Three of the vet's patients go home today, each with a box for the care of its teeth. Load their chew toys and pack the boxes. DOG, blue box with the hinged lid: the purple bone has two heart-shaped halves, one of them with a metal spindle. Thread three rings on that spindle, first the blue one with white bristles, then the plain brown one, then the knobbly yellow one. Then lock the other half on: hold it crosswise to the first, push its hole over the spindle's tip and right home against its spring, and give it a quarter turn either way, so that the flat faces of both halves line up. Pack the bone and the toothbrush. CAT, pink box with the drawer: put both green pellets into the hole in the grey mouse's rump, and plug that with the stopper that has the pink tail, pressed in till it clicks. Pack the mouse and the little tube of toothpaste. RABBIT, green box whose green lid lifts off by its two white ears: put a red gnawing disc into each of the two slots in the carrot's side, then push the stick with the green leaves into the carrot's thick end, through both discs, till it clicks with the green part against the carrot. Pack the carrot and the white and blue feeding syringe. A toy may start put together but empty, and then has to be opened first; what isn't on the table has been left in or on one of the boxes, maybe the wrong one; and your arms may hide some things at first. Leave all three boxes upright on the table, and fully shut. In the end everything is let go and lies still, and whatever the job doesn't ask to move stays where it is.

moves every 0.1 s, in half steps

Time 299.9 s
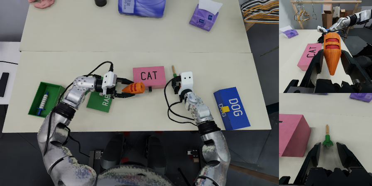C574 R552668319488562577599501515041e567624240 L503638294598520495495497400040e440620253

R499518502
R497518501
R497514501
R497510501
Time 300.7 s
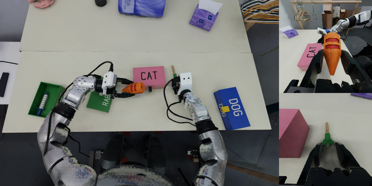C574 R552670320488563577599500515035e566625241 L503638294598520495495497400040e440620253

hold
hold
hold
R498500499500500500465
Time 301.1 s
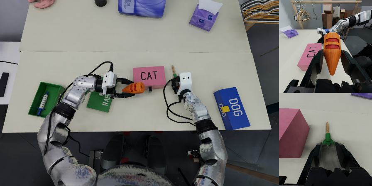C574 R551670320488563577599500515032e566625241 L503638294598520495495497400040e440620253

R498500499500500500465
R500500500500500500471
R500502500500500500471
R500502500500500500471
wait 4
R501490498
R502478496
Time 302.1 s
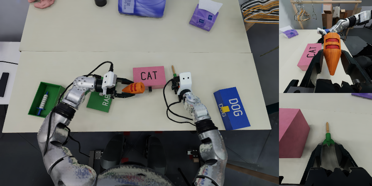C574 R551670319488563576599500516029e566624241 L503638294598520495495497400040e440620253

R500456491
R500438491
R492430490503490499490
R484434488503482495490
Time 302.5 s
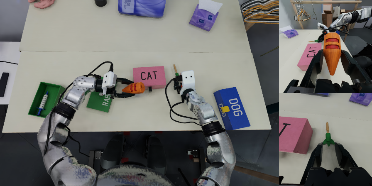C574 R552661317488564576598497518029e570620239 L503638294598520495495497400040e440620253

R481442485501472487490
R476448480499464484490
R476454476498460481490
R479458475498460479490
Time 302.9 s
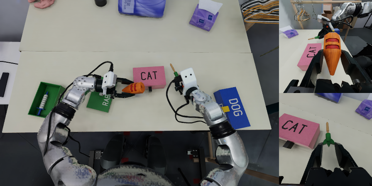C574 R548652314478566572591488539029e574613239 L503638294598520495495497400040e440620253

R479458475499460478490
R480456477499460478490
R482456476499460478490
R484458477499460478490
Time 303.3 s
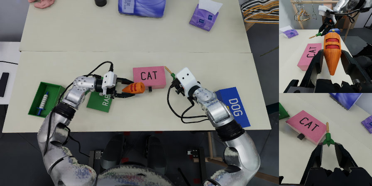C574 R544645310469570565577478560029e576606239 L503638294598520495495497400040e440620253

R485460475499460478490
R484458477499460478490
R484458477499462478490
R486458478499462478490
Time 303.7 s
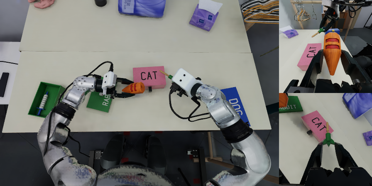C574 R541637305464575555556470577029e576599239 L503638294598520495495497400040e440620253

R486458478499462478490
R488458479499462478490
R483458479499462478490
R483458479501462478490
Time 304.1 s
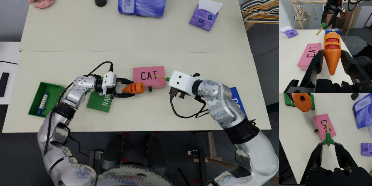C574 R537630301462580545531465588029e575593240 L503638294598520495495497400040e440620253

R482458481500460480490
R480460482500460480490
R481460485500462480490
R479460484501462478490
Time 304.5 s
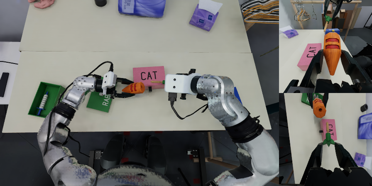C574 R533623297461585535503463593029e573588241 L503638294598520495495497400040e440620253

R479468488501470483490
R484480492501480489490
R488488497499486493490
R489488499500490496490
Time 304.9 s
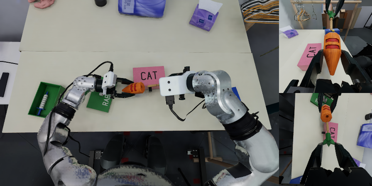C574 R529620295463588529487464593029e570585243 L503638294598520495495497400040e440620253

R490492502502494496490
R489498504
R488502503
R491500505
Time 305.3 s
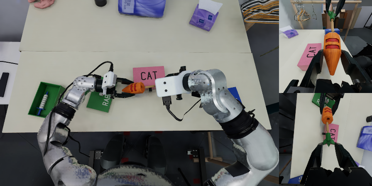C574 R527620295464589528484465592029e569585244 L503638294598520495495497400040e440620253

R496496505
R500494504
R500494504
R500494504
R500494504
R500494504
R500494504
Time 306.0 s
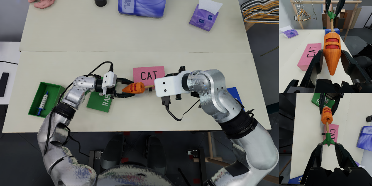C574 R527621295464589528484465592029e569585245 L503638294598520495495497400040e440620253

R499496502
R499496502
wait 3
R494502499503498499490
R487502499505496498490
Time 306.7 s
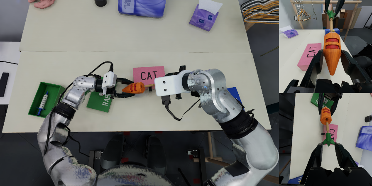C574 R527620296464589529484463592029e569585245 L503638294598520495495497400040e440620253

R482506501505496498490
R482508501
R479512502
R478516501
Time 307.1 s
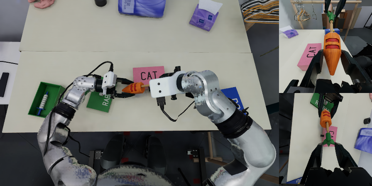C574 R523621296464588530483462591029e567586246 L503638294598520495495497400040e440620253

R471522502
R463526503
R466528502
R472526503
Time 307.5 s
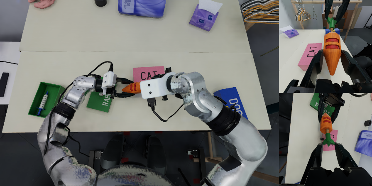C574 R517624296464588531482461590029e565587249 L502638294598520495496497400040e439620253

R479522502
R480520500 L503498497
R480520500 L507496494
R481518498 L504498495
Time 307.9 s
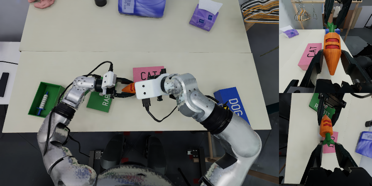C574 R514627296465588531482461591029e563587250 L502638294598520495496497400040e439620253

R491512500
R488514501
R483516499
R482516501
